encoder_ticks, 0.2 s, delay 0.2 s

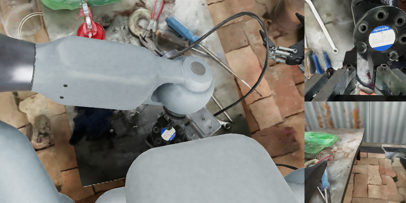R joints -99 63 71 134 40 -33 -25, 421 -325 230, 93 27 -25, 27 -96 0, 101. L joints 121 77 -102 -122 -38 35 63, 236 -35 167, 0 0 -100, -47 88 0, 14. Camera 60 51 1072, 25 -5 -97, -18 -98 0
919,2759,2851,3577,2505,1676,1768,101,3424,2923,884,660,1611,2444,2762,14

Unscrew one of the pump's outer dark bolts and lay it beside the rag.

919,2759,2851,3577,2505,1676,1768,101,3350,2945,929,658,1419,2534,2638,0
